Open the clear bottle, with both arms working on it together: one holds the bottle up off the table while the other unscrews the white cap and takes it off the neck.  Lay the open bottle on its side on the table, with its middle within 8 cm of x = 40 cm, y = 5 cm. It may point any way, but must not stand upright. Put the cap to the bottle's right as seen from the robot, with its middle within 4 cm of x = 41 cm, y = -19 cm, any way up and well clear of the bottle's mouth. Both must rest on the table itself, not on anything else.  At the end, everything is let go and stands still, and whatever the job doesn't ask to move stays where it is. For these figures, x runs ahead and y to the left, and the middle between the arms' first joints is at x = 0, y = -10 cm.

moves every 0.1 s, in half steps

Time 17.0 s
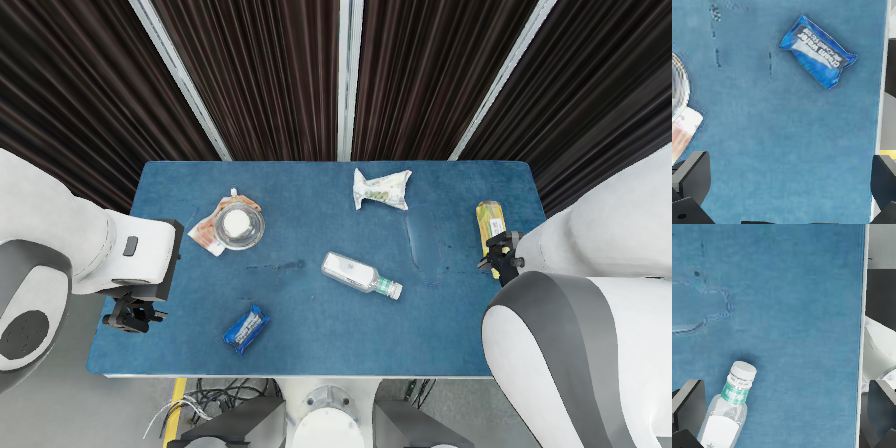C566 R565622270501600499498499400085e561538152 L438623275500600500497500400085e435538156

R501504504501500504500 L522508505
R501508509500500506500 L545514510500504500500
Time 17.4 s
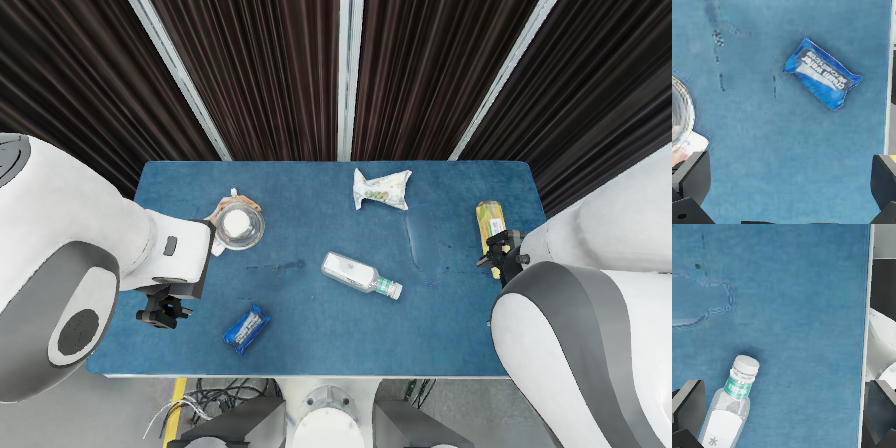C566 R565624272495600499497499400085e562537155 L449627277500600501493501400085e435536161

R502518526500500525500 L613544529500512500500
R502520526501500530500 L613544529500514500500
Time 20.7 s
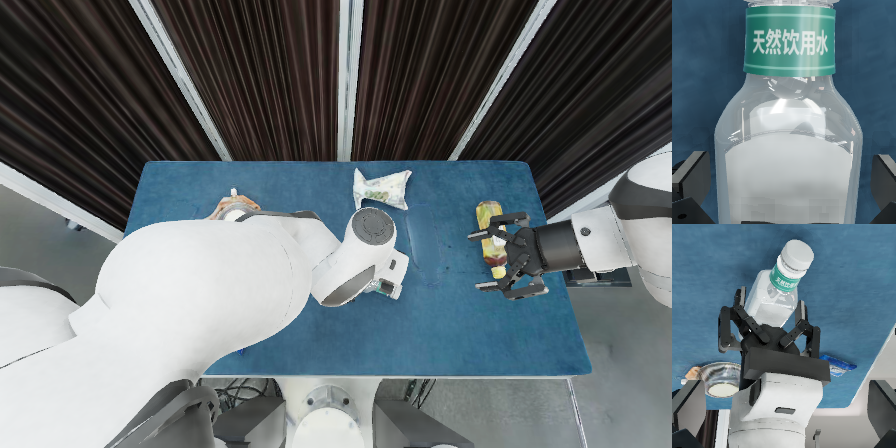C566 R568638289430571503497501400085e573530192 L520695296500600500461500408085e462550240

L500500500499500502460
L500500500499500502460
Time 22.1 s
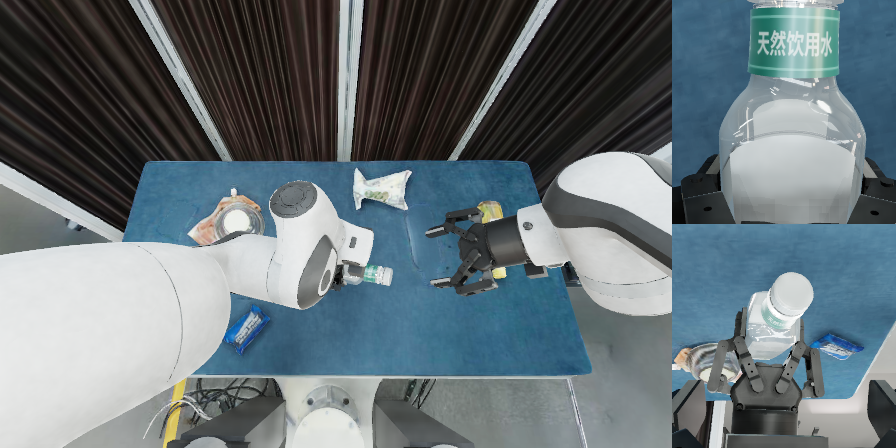C566 R545637290430571502497500400085e571530188 L510675296527596496474503403056e447538227

R433504506 L473470492493488469490
R414504509 L464466493490482459490
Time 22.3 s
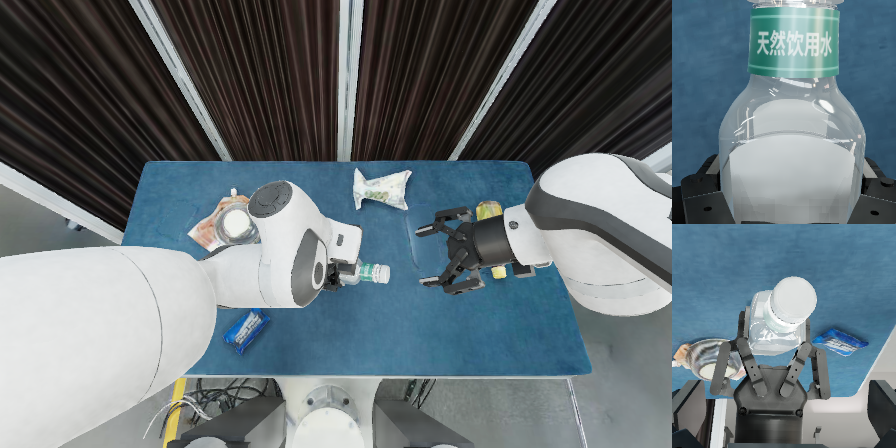C566 R539636291429570502497500400085e570530188 L508673295537593495480502402056e445537224

R371510510 L435460494491480447490
R377516510 L423470493492480451490
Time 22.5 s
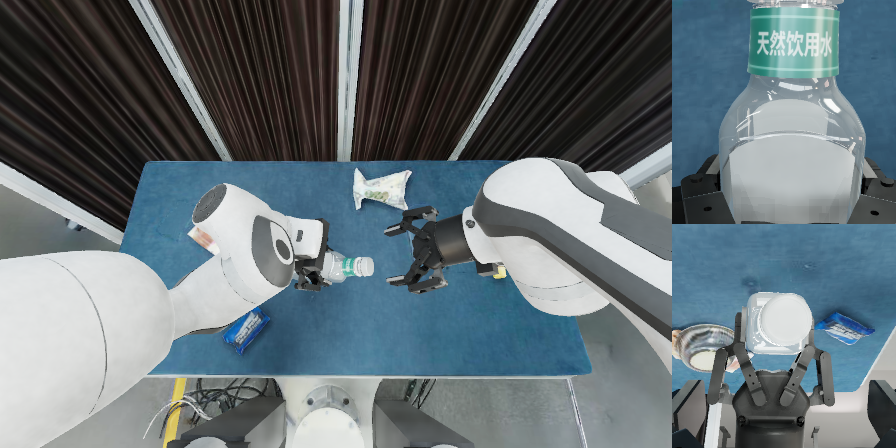C566 R525637292430571502497500400085e569530189 L500669295554584495488502401056e442535220

R398514512 L437476493493482454490
R426512510 L449486495495488469490
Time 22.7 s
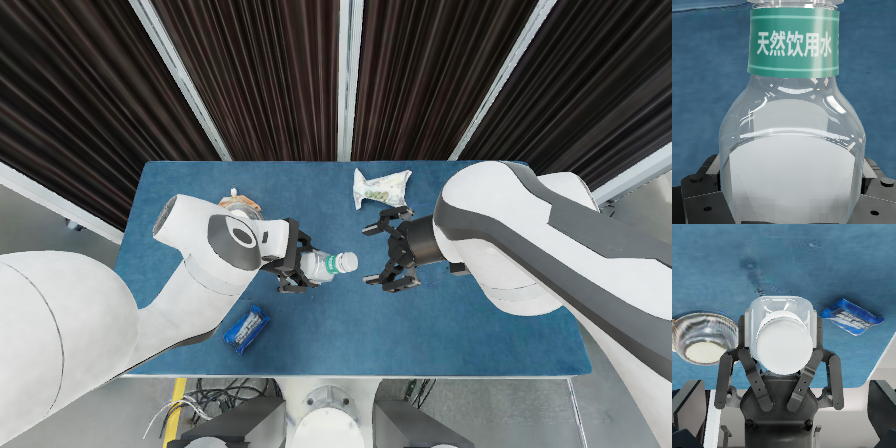C566 R515638292429571502497500400085e567530191 L493668294566575497495500400056e440534219

R439512508 L453488498498492479490
R475508505 L482492498499498491490
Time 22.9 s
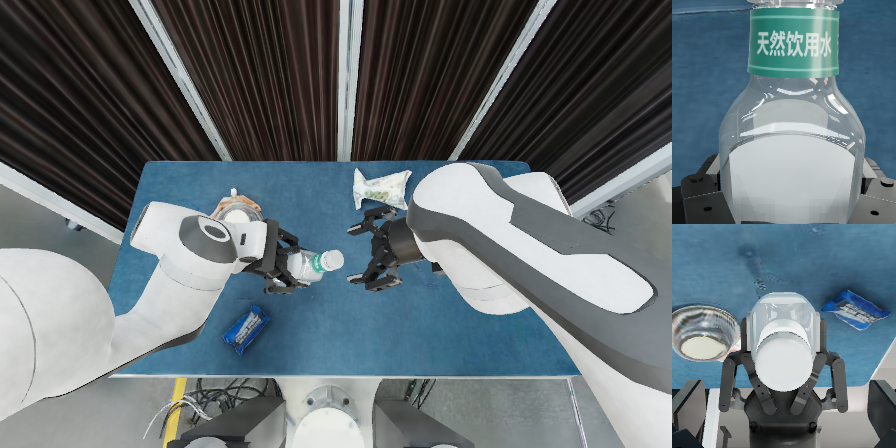C566 R510639293430571502497500400085e565530193 L489667294570571498497499400056e438534219

R495504503 L501492498
R505502504 L506496500
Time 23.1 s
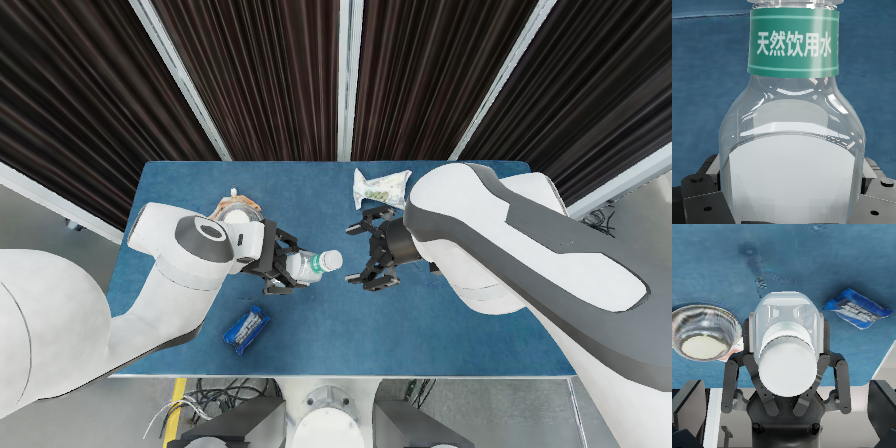C566 R510639293430571503497500400085e565530193 L489667294571571497497499400056e438534219

L504496501
hold
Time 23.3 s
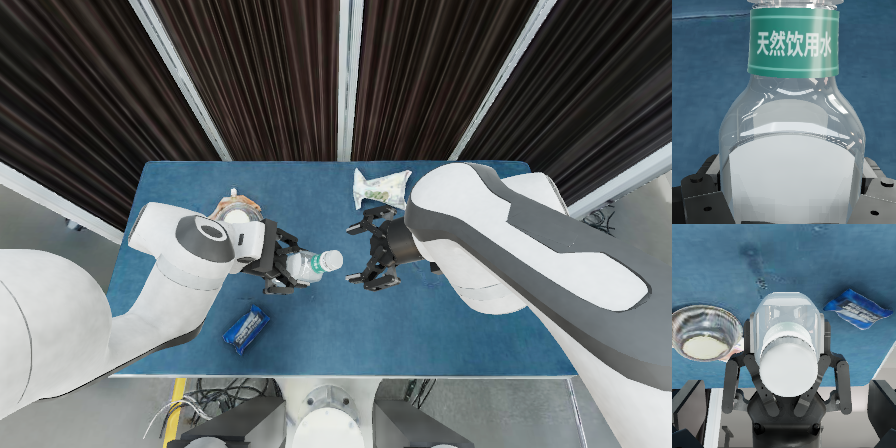C566 R510640293430571503497500400085e565530193 L489667294571571497497499400056e438534218

hold
hold
hold
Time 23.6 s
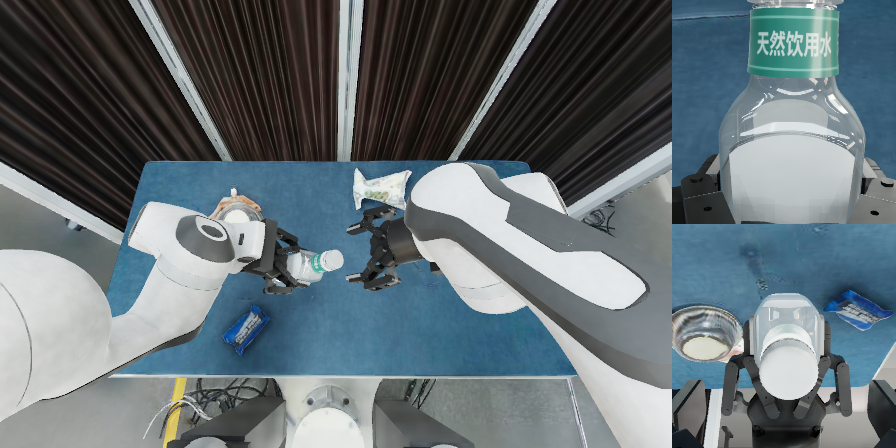C566 R510640293430571503497501400085e565530193 L489667294571571497497500400056e438534218

hold
hold
R490512499499500502476
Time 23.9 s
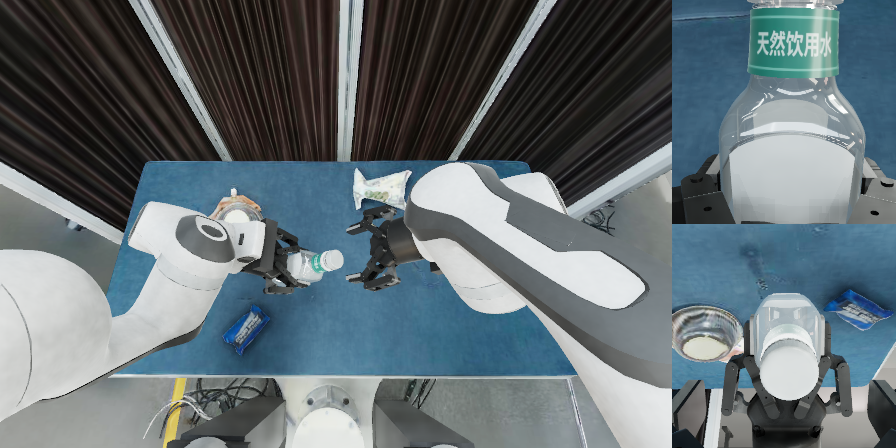C566 R510640293429571503497500400083e565530194 L489667294571571497497500400056e438534218

R477522499499500502476
R473530500500500500479
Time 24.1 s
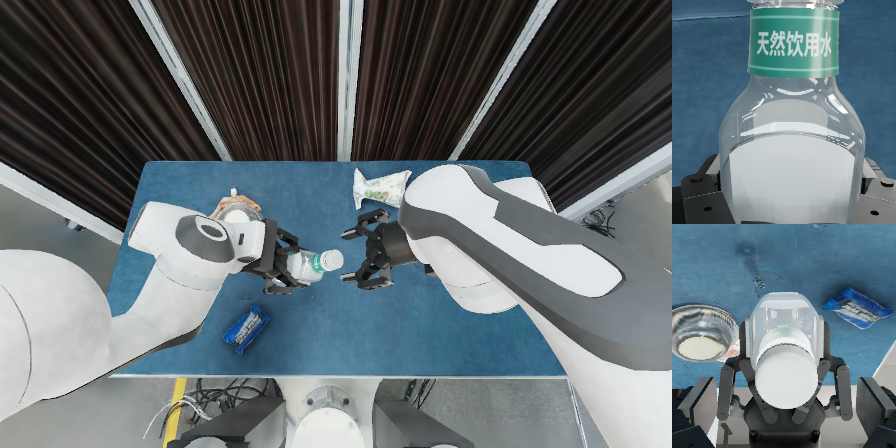C566 R507643293429570502497500400069e564530196 L489667294571571497497500400056e438534218

R474526502501500498488
R481516500
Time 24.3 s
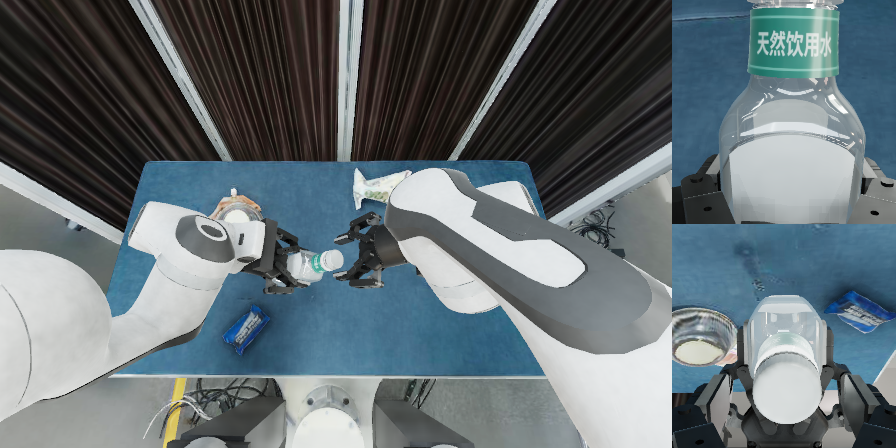C566 R505645293429571502497500400061e562530198 L489667294571571497497500400056e438534218

R487512500
R495506503
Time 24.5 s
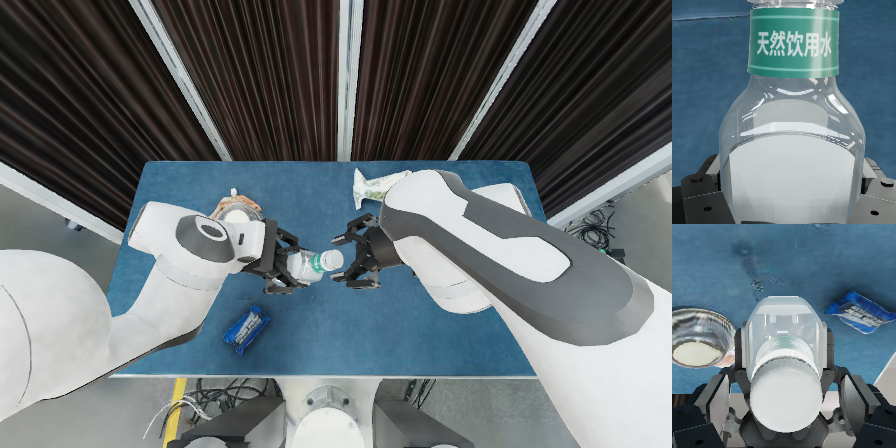C566 R504646293429571502497500400061e562530199 L489667294571571497497500400056e438534218

hold
hold
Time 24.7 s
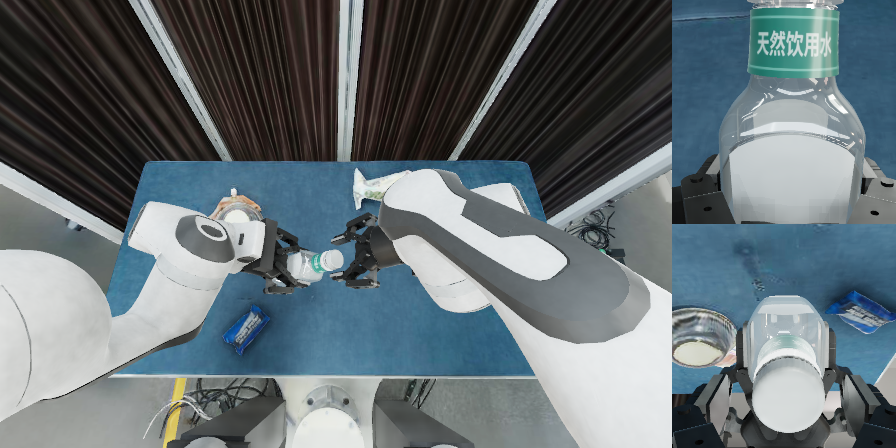C566 R504646293429571502497500400061e561530199 L489667294571571497497500400056e438534218

hold
hold
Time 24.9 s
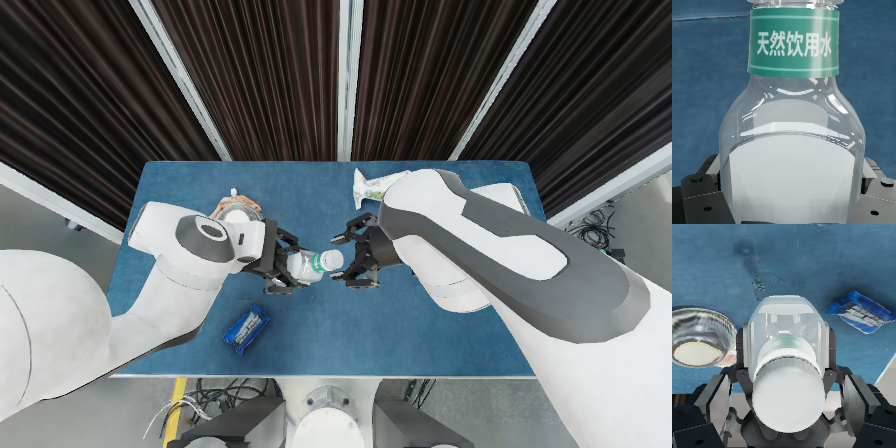C566 R504646293429571502497500400061e561530199 L489667294571571497497500400056e438534218

R501500498500502500460
R501500498500500500460
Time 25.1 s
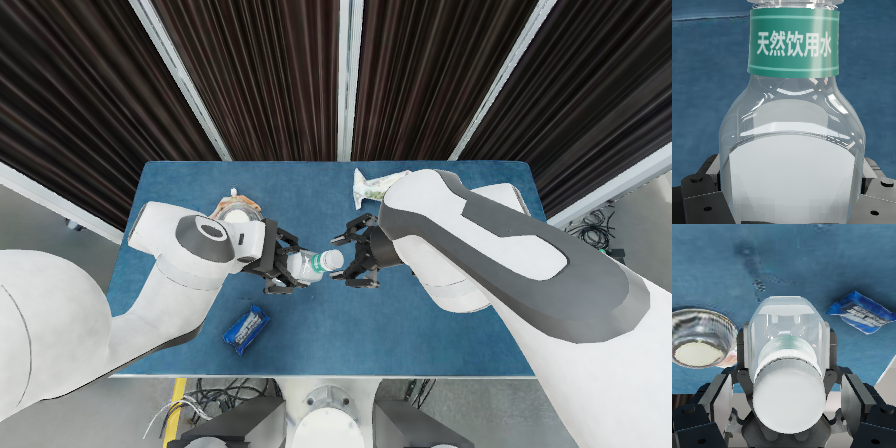C566 R504646293429571503497500400054e561530199 L489667294571571497497500400056e438534218

R501500498500500500460
R500498500500500500460
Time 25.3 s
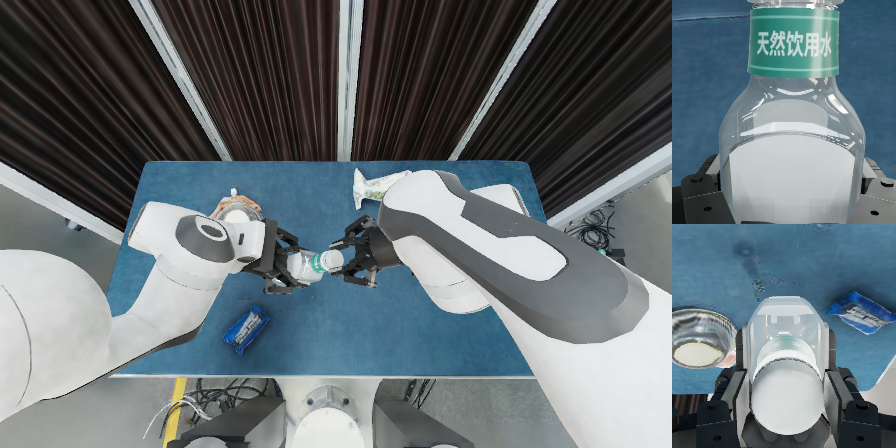C566 R504646293429571503497500400038e561530199 L489667294571571497497500400056e438534218

R500498500500500500460
R500498500500500500465
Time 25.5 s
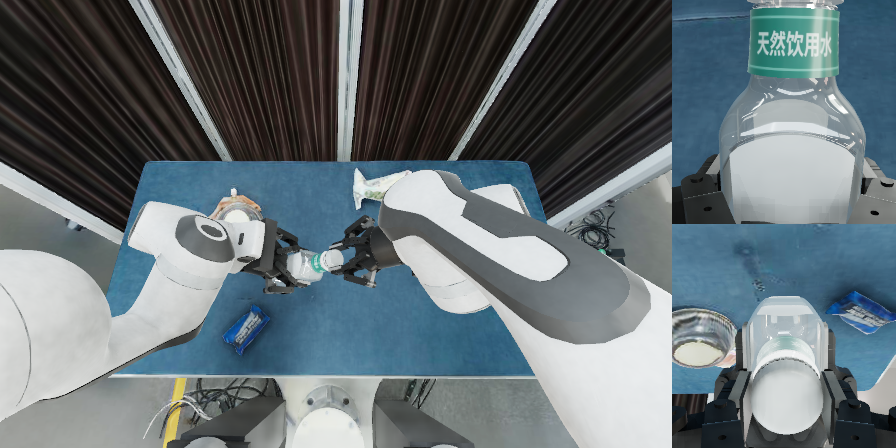C566 R504646293429571503497500400035e562530199 L489666294571571498497500400056e438534218

R500498500509492499465
R500498500517484499465
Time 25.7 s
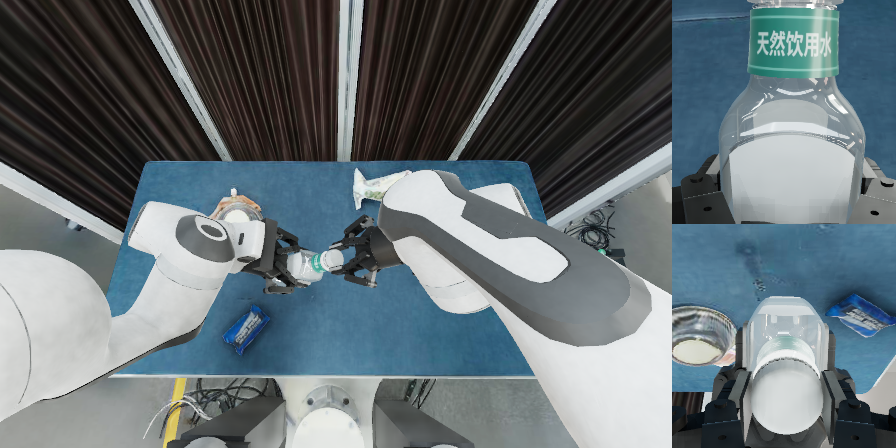C566 R504646293430571503501504400035e562530199 L489666294571570497497500400056e438534218

R500498500532470499490
R500500500540460500490
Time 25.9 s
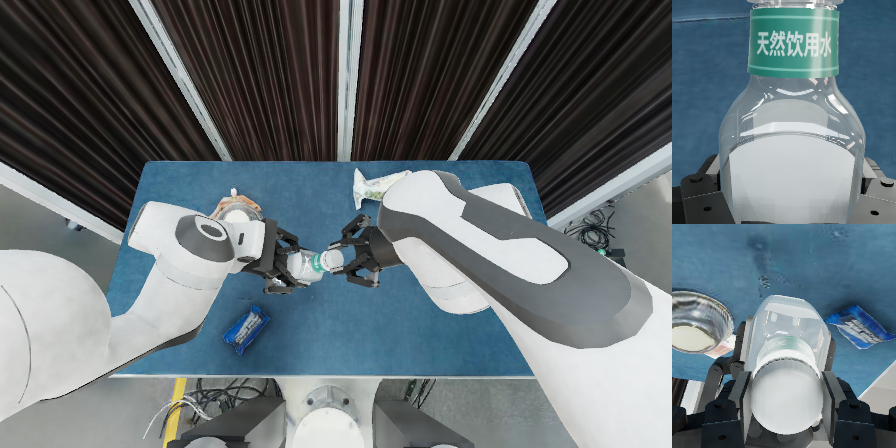C566 R504646293430571503514517402035e562530199 L489666294571570497497500400056e438534218

R502500501548452500490
R502500501554446500490
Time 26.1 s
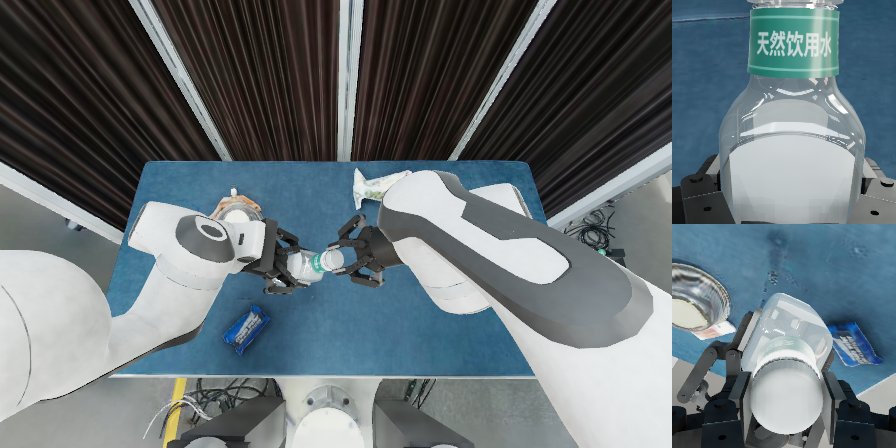C566 R504646293429571503532535412035e562530199 L490666294571570497497500400056e438534218

R502498501557444499490
R500498500557444499490
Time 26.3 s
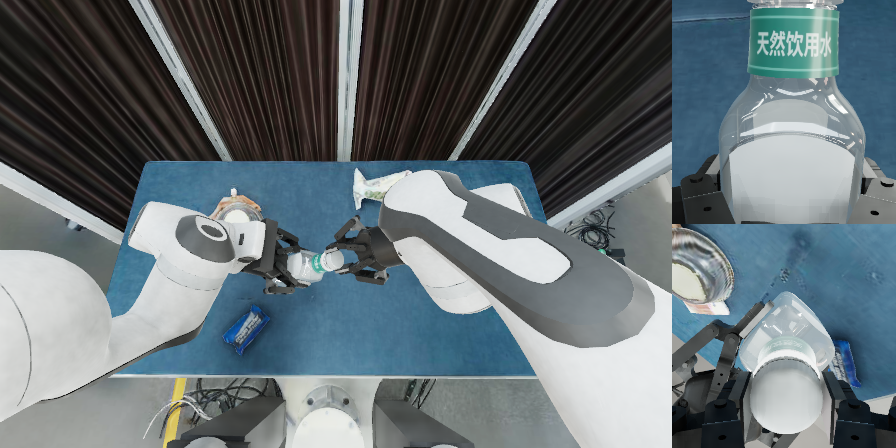C566 R504646293429571502549552430035e562530199 L490666294571570497497500400056e438534218

R502498501559442499490
R502498501559442499490
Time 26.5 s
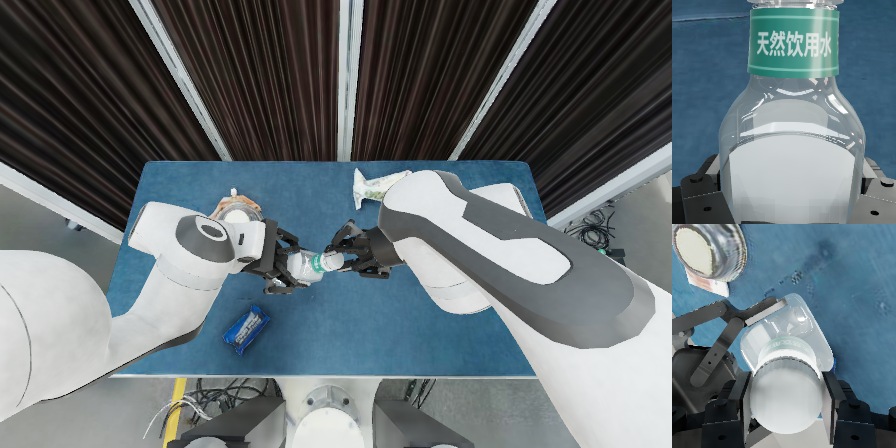C566 R504646293429571503563564456035e562530198 L489667294571571497497500400056e438534218

R504496499559442499490
R506494500559442499490
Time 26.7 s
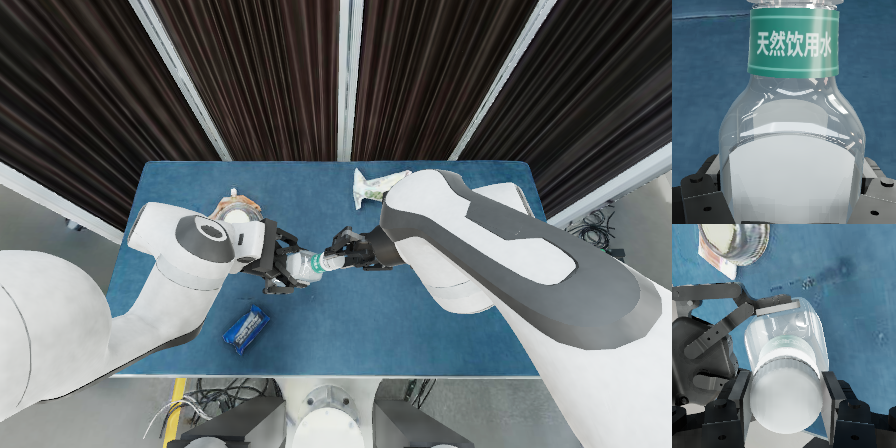C566 R505645293429571503570570486035e562530198 L489667294571571498497500400056e438534218

R507494498555446498490
R507494498553448498490
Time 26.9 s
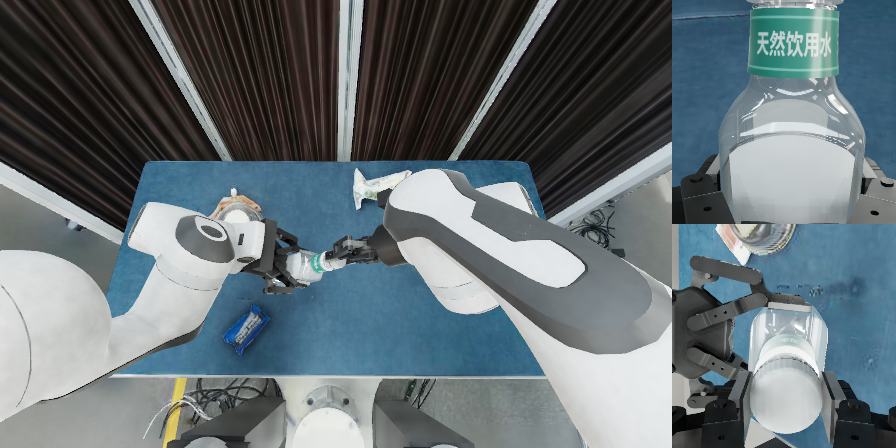C566 R505645293429571503570570515035e563530197 L489667294571571498497500400056e438534218

R509494499547454498490
R508494500540460500490
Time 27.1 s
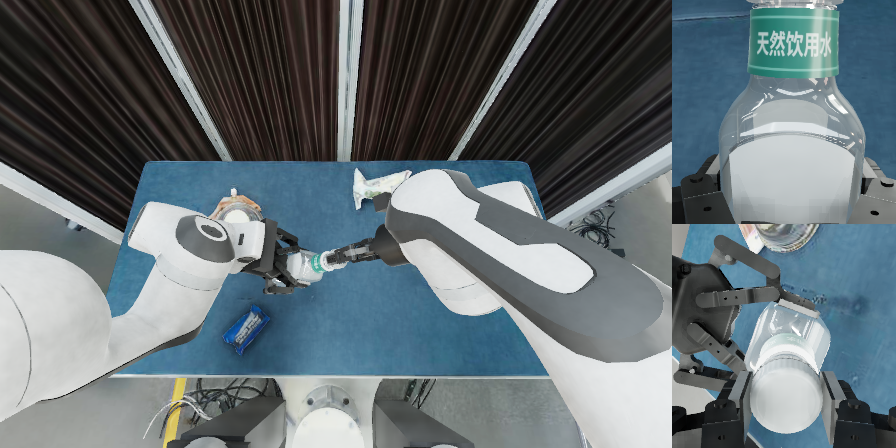C566 R506644293429571503566565538035e564530197 L489667294571571497497500400056e438534218

R508494500527470500490
R506494500519480500490
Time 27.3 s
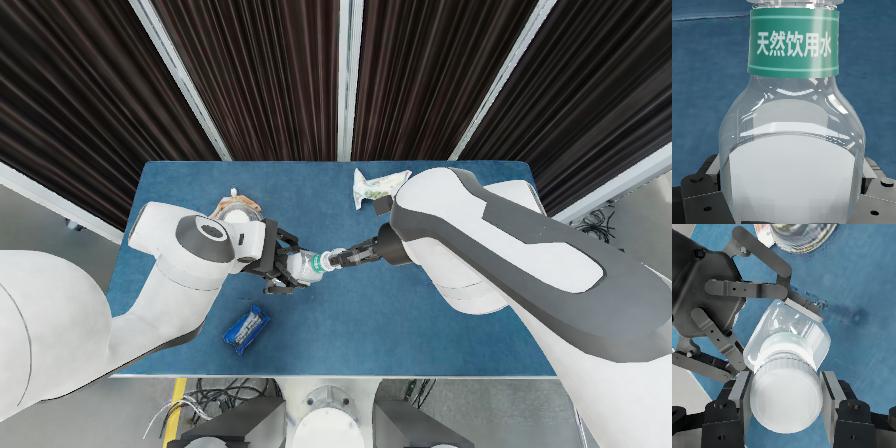C566 R507643293429571502562561550035e564530196 L489667294571571497497500400056e438534218

R504496499509490499490
hold
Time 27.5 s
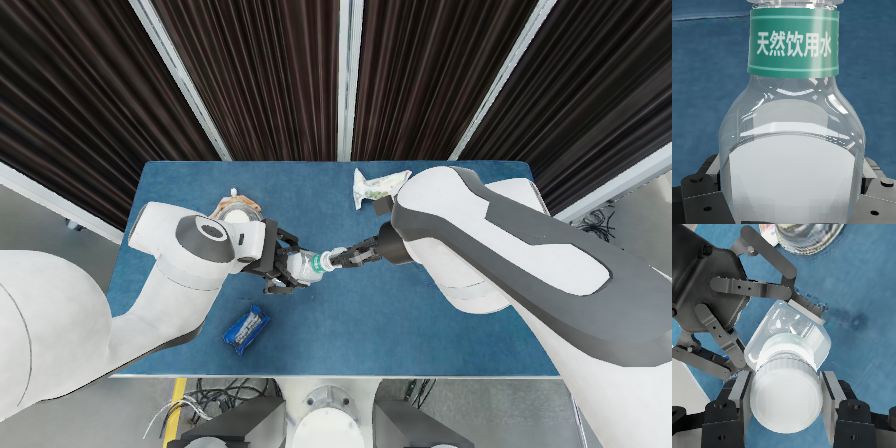C566 R507643293429571502561559553035e564530196 L489667294571571497497500400056e438534218

hold
hold
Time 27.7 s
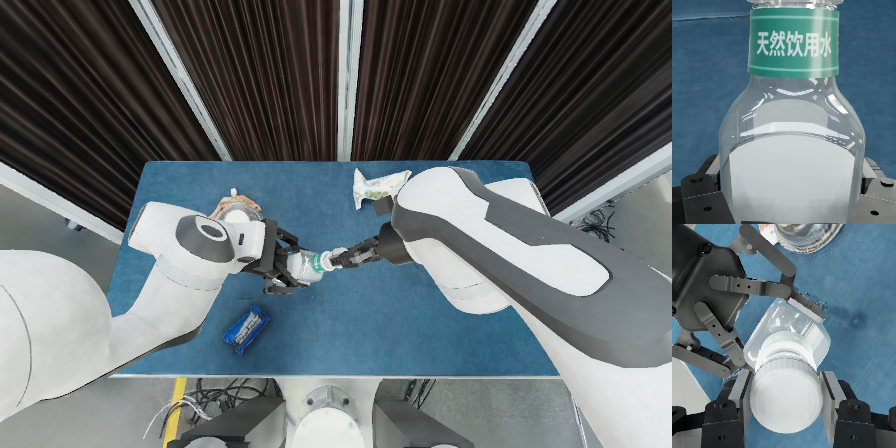C566 R507643293429571502561559553035e564530196 L489667294571571497497500400056e438534218

hold
R517490499 L487502500501500503490
R534480498 L475502500
